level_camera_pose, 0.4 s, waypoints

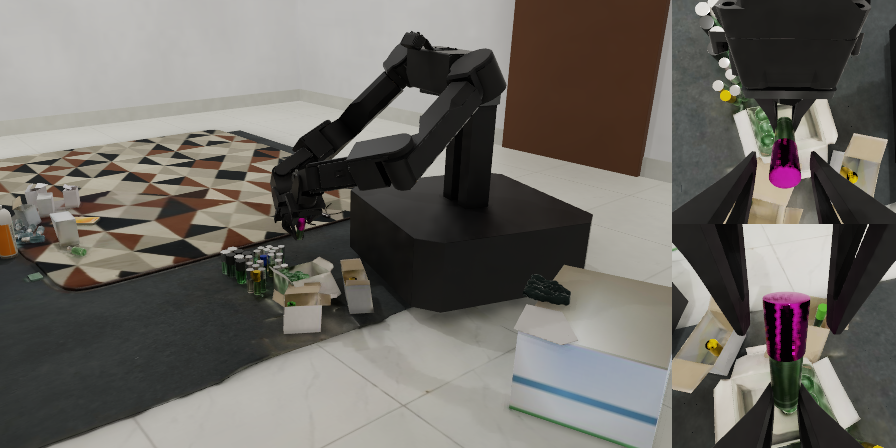R -111 681 1764, 29 57 -77, -94 1 -35, 17. L -101 623 1732, -18 86 48, 93 -1 36, 42. Camera 879, 0 34 94, 100 0 0
R472670691529557423406501465017 L475656683482586548593499536042

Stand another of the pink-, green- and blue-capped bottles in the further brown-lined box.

R472670693528558423406500466011 L475654683483587547594500534036
